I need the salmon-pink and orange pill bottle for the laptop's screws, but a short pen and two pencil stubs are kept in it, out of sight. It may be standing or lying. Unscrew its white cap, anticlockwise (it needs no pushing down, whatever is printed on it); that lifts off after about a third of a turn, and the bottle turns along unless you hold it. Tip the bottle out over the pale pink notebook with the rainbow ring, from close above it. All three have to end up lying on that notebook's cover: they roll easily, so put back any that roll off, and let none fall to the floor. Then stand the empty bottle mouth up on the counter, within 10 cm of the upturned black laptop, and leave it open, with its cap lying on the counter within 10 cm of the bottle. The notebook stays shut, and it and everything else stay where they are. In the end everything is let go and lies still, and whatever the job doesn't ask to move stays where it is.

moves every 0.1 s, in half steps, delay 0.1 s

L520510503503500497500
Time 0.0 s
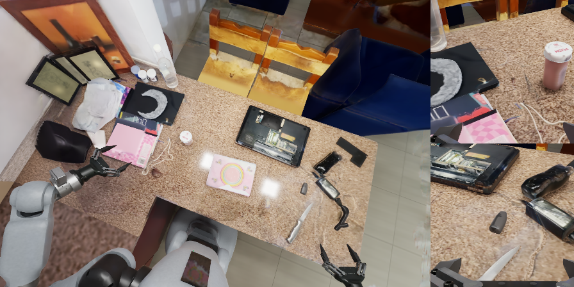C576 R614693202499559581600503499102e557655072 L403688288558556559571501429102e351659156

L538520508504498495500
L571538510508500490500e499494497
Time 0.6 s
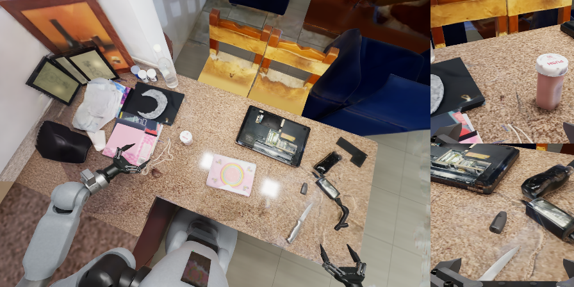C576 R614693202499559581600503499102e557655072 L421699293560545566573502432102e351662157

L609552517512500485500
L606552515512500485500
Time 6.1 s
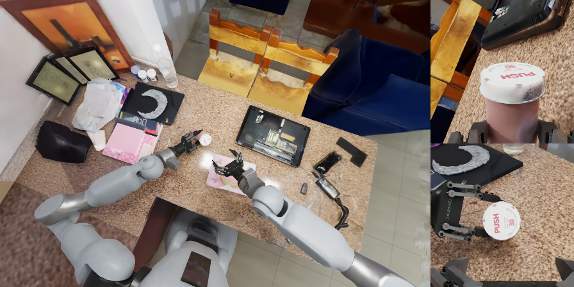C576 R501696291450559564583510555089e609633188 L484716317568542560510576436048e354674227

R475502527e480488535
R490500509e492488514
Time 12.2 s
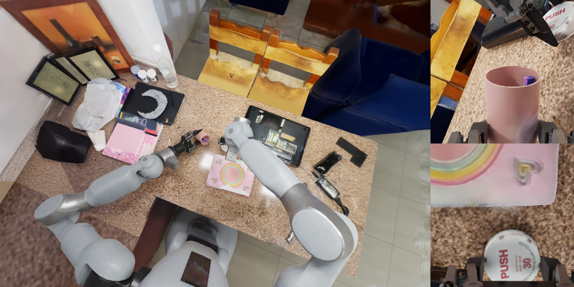C576 R513724304492599512404489525055e561607228 L483716318568542560510576436048e354674227

R494528498
R495512502
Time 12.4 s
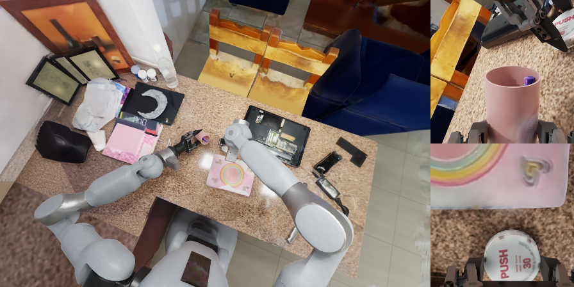C576 R513728304491599512404489526055e564612229 L483716318568542560510576436048e354674227

R497504503e506516502
Re506512500
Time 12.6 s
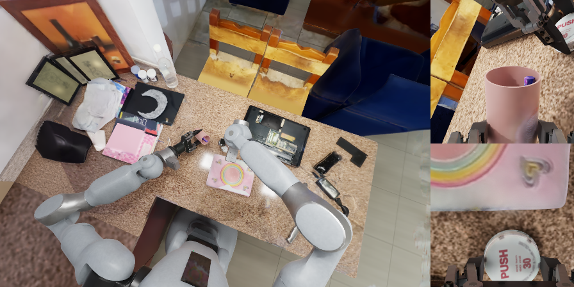C576 R513728304491599512404489526055e565613229 L483716318568542560510576436048e354674227

hold
hold
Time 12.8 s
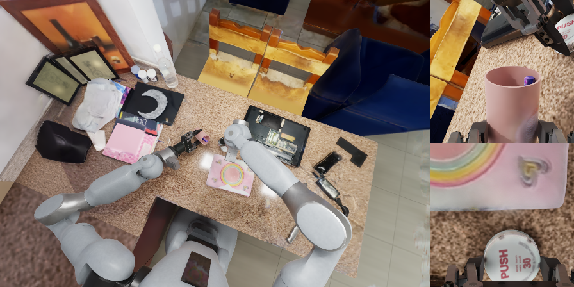C576 R512728304491599512404488526055e565614229 L483716318568542560510576436048e354674227

hold
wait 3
R500500500500500500523
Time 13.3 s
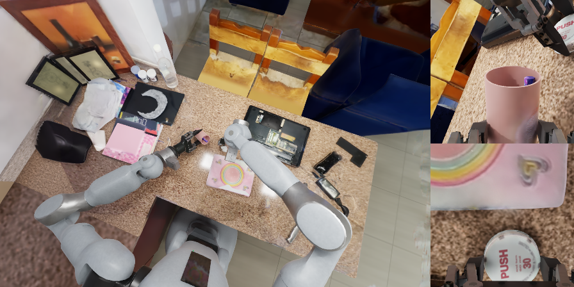C576 R512728304491599512404488526055e565615229 L483716318568542560510576436048e354674227

R500500500500500500523
R500500500500500500521
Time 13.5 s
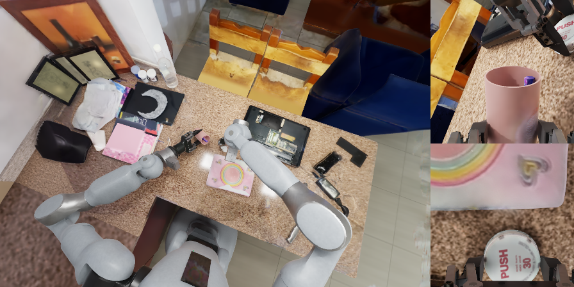C576 R512728304491599512404488526063e565615229 L483716318568542560510576436048e354674227

R500500500500500500508
hold
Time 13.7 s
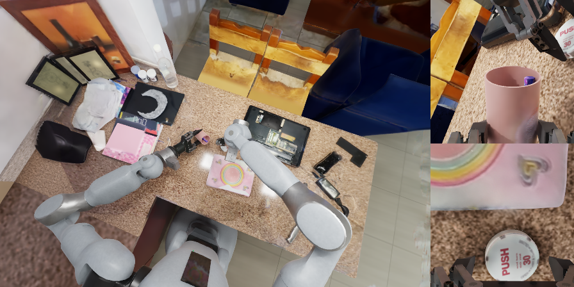C576 R512728304491599512404488526077e565615229 L483716318568542560510576436048e354674227

hold
hold
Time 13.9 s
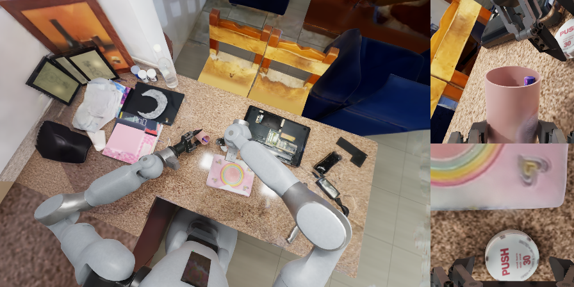C576 R512728304491599512404488526077e565614229 L483716318568542560510576436048e354674227

hold
R503478497
R505456493
R519426484497506507500e551486468 L516498487505506504490
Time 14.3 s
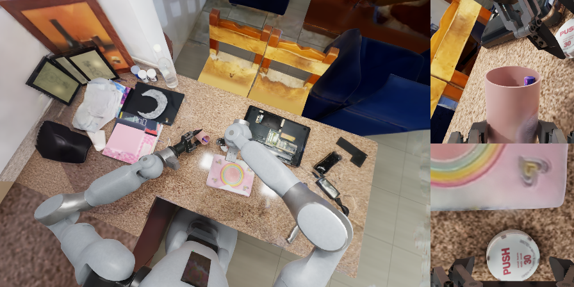C576 R513726304491599512404488526077e566614228 L483716318568542560510576436048e354674227

R532410472494512515500e574490452 L532494472510512508490
R557416458491524529500 L561488447514520514490
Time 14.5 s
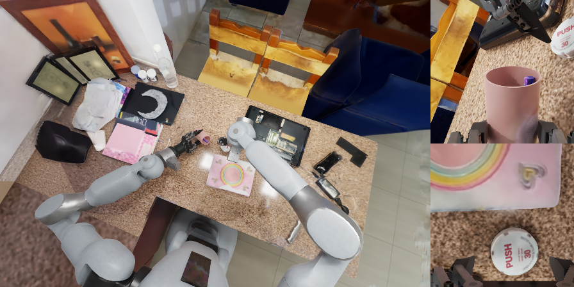C576 R515719301489599510405486529077e571612225 L485716317569542559506578437048e355675228

R568428445487532538500 L578486432519524518490
R583438440485536539500 L590482421521528517490
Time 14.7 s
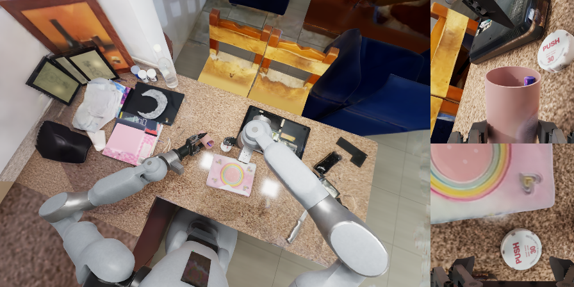C576 R520710297478597508411476539077e581611217 L491716312570543557497582442048e357676230

R583438442485536539500e602522398 L591484419521528519490
R581438441486534537500e592532396 L588482422521528519490
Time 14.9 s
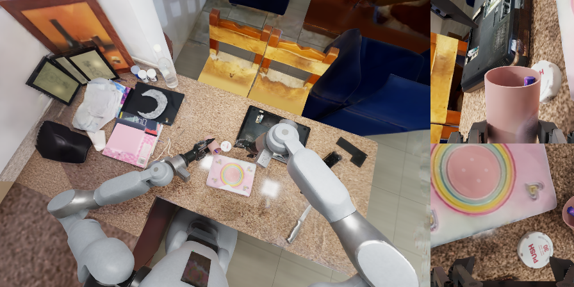C576 R527706292468595507418469549077e589611210 L498715306572544554488584448048e359679232

R580440443487534540500 L588480422521528517490e555548530
R577440444487534540500 L566486440516522513490e548542521
